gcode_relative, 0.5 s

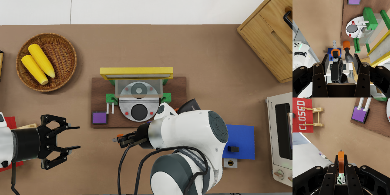R 428 101 228, -13 69 -71, 22 -68 -70, 11. L 442 226 307, 5 -60 -80, 100 5 2, 53. Camera 484 11 870, 13 1 -99, -1 -100 -1

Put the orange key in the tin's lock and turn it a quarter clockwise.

T1 G91 G1 X-18.2 Y-67.0 Z-13.3 A-6.9 B-3.9 C10.9 S0.4
T2 G91 G1 X-0.1 Y-0.5 Z-0.9 A0.0 B0.0 C0.0 S53.5
